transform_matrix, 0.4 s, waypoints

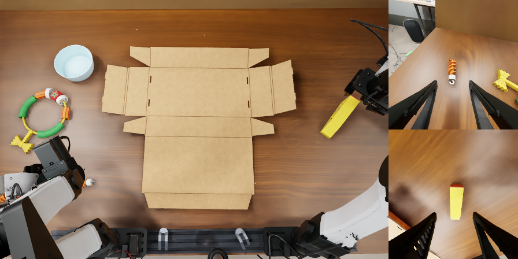R 365 -425 110, 12 -7 -99, -63 -78 -2, 65. L 133 472 61, -12 86 -50, 98 19 9, 57. Camera 65 30 788, 30 0 -95, -1 -100 0
right matrix: 0.771 -0.626 0.116 0.365 -0.623 -0.780 -0.065 -0.425 0.131 -0.022 -0.991 0.110; gripper: 0.065
left matrix: -0.168 0.978 -0.120 0.133 0.478 0.187 0.858 0.472 0.862 0.087 -0.499 0.061; gripper: 0.057

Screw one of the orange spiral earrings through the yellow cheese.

right matrix: 0.763 -0.645 0.037 0.358 -0.645 -0.764 -0.021 -0.426 0.042 -0.008 -0.999 0.062
left matrix: -0.121 0.980 -0.159 0.133 0.522 0.199 0.829 0.489 0.844 0.017 -0.536 0.033; gripper: 0.056
